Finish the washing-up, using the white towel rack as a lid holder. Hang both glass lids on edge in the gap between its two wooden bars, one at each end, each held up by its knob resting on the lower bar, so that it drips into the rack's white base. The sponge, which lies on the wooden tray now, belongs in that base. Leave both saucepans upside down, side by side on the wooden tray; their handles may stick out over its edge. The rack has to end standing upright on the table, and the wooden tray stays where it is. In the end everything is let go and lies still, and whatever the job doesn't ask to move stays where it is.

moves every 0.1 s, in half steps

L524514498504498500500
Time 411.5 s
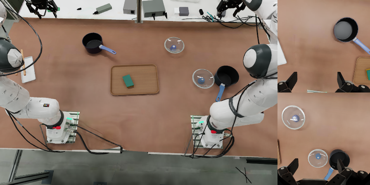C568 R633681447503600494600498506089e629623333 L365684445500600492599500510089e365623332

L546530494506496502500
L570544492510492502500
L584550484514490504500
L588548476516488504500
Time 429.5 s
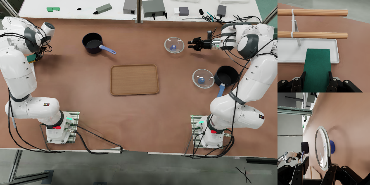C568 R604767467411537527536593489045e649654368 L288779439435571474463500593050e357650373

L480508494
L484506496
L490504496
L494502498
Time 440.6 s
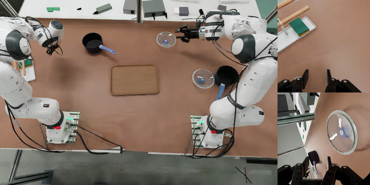C568 R575747474418545535531587461046e632642361 L329763443446584506529512595045e364630349

R546578494526508492500
R540578498524506494500
R534570500520506494500
R528558500516506494500
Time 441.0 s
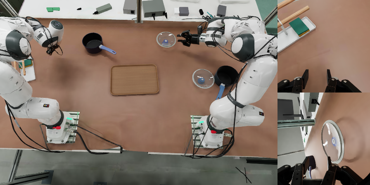C568 R581758475420541543531591471046e635645364 L329763443446584506529512595045e364630349

R522542498512504496500
R516532498510502496500
R512524498510502496500
R508520500508502498500
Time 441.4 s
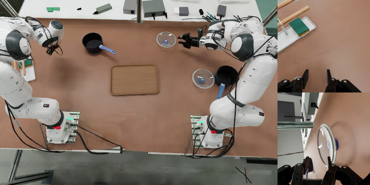C568 R584763475421540547532592475046e636648366 L329763443446584506529512595045e364630349

R508518500508502498500
R508520498506502498500
R508520498508502498500
R508516498
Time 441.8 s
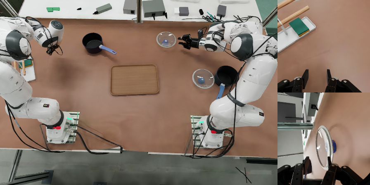C568 R585765476422539549532592478046e637649367 L329763443446584506529512595045e364630349

R504512498
R502506498
R502504498
R500502496
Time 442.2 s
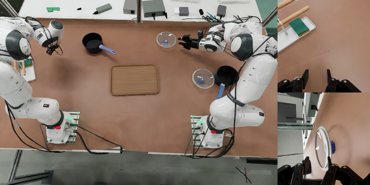C568 R585766476422538549532592479046e637650368 L329763443446584506529512595045e364630349

R500502496
R500502496
R502502494
R502504494
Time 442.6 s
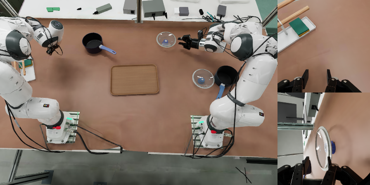C568 R585766476422538549532592480046e637650368 L329763443446584506529512595045e364630349

R502502494
R500502494
R500502496
hold
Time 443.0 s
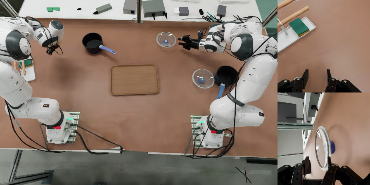C568 R585766475422538549532592480046e637650368 L329763443446584506529512595045e364630349

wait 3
R492514504
R484532508
R476550512
R470566518
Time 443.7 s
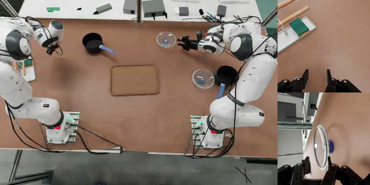C568 R583769475422538550532593480046e637652369 L329763443446584506529512595045e364630349

R462566530
R456560540
R456546542
R458534542
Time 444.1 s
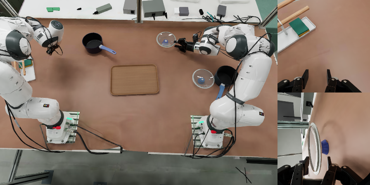C568 R578777477422538549531593479046e636658373 L329763443446584506529512595045e364630349

R466526538
R470520536
R480516528
R488512522
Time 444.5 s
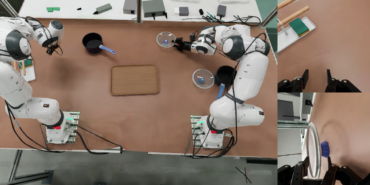C568 R574778480422538549532593480046e634661375 L329763443446584506529512595045e364630349

R494510518
R498510516
R498508514500500498460
R496508514498500498460
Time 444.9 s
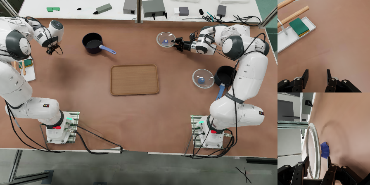C568 R574779481422538550532593480038e634662376 L329763443446584506529512595045e364630349

R496508512498500498460
R496508508498498500470
R496506504498498500486
R500504500498498500489
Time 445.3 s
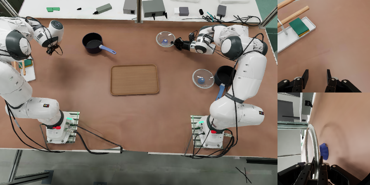C568 R573779482422538550532593481012e633663376 L329763443446584506529512595045e364630349

R502502498498498500489
R502502496498498500489
R502502494
R502502494
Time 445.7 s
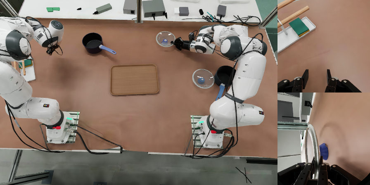C568 R573780483422538550532592480011e633663377 L329763443446584506529512595045e364630349

R502502494
R502502494
R502484494 L516494498498510498500
R500466494 L532488496498518494500
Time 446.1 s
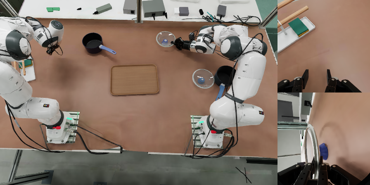C568 R574780483422538549532592480011e633663376 L330763443447584507531512594045e364630349

R496444492496500500490 L556478494496532490500
R492420488 L574470486494540488500
R480400478488502500490 L586462480492548486500
R468388464482502498490 L592458474492550484500
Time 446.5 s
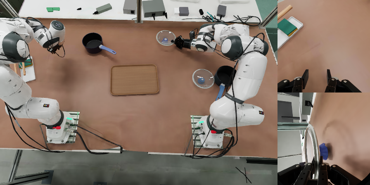C568 R573775483421540548531592476011e632660375 L340760444453587516552513585045e364627344

R454392446472502496490 L594458472490550482500
R444400434468502496490 L592460470490548482500
R440412426464502496490 L592462472490548482500
R440420424464504496490 L592464474490550482500
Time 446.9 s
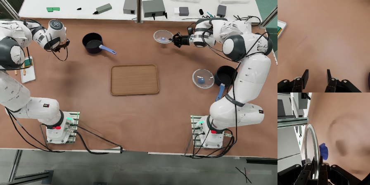C568 R565765477422548540532586460011e627650369 L354755443465591523574512567045e365624336

R444426424462504496490 L592466474490550482500
R446426426462504496490 L592466476490550482500
R448426426464504496490 L594466476490550482500
R448424428464506496490 L596464476492550482500
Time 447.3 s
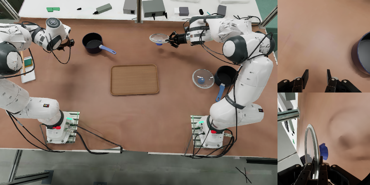C568 R557759469423556531533576444011e623644363 L365751441477594525588509546045e366622330

R448424428464506496490 L598464478492550482500
R448426428464506496490 L600464478492550482500
R448426428464506496490 L600464478492550482500
R448426428466504498490 L600464476490550482500
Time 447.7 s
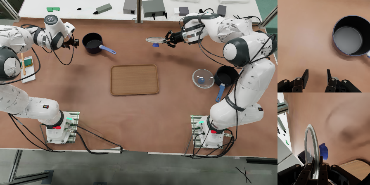C568 R548752460426564519532560427011e619638357 L380745440494596526599502517045e367621325

R448426428464504498490 L600464474490550482500
R448426428464504500490 L600464474490550482500
R448426428464504500490 L602460478492550480500
R450426428464502500490 L602458482494550478500
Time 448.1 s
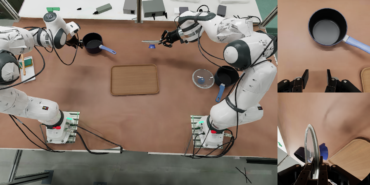C568 R540746453427567509531546417011e617635353 L392742438506597524600495493045e368620322

R450426428464502500490 L604458484496550478500
R450426430464502500490 L602458486496550476500
R448424434464504500490 L604458486498550476500
R446422438464504500490 L604458486498550474500
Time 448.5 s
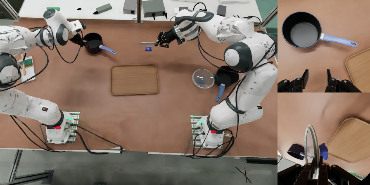C568 R532740443427569497530527409011e615633350 L406737436521596520593487466045e368620321

R444422440464502500490 L604458486500550472500
R444422440464502500490 L606458486502550470500
R444424442464502500490 L606458488502548470500
R444424442464502500490 L606460490502548470500
